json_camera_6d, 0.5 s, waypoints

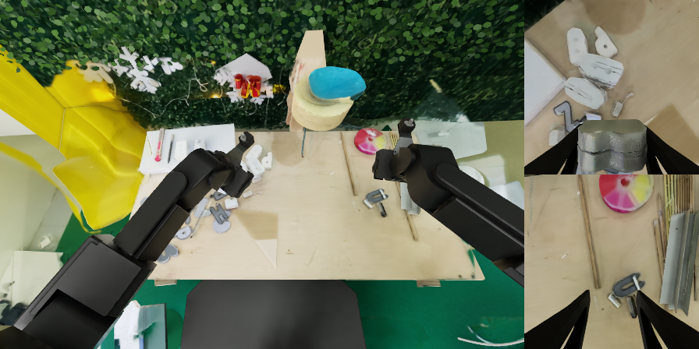R 315 -13 601, 7 7 100, 99 13 -8, 46. L -59 6 612, 31 10 95, 76 57 -31, 58. Base. Camera 656, -1 -48 -88
{"right": {"position": [0.315, -0.013, 0.601], "rotation": [0.131, -0.989, 0.064, 0.989, 0.126, -0.075], "gripper": 0.046}, "left": {"position": [-0.059, 0.006, 0.612], "rotation": [0.572, -0.815, -0.097, 0.761, 0.571, -0.308], "gripper": 0.058}, "base": [0.000, 0.000, 0.000]}

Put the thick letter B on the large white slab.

{"right": {"position": [0.315, -0.013, 0.601], "rotation": [0.131, -0.989, 0.064, 0.989, 0.126, -0.075], "gripper": 0.047}, "left": {"position": [-0.125, -0.120, 0.688], "rotation": [0.228, -0.973, -0.036, 0.964, 0.231, -0.134], "gripper": 0.052}, "base": [0.000, 0.000, 0.000]}
